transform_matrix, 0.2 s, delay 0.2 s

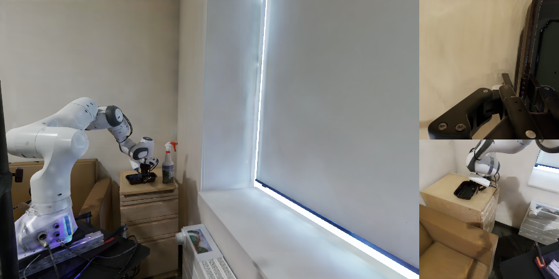R 725 288 20, 15 26 -95, 49 82 30, 25. Camera -369 -813 534, 88 46 -13, 46 -88 3
matrix: -0.860 0.487 0.152 0.725 0.510 0.819 0.262 0.288 0.002 0.303 -0.953 0.020; gripper: 0.025

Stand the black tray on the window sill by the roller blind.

matrix: -0.854 0.492 0.166 0.728 0.520 0.808 0.279 0.292 0.003 0.325 -0.946 0.018; gripper: 0.000
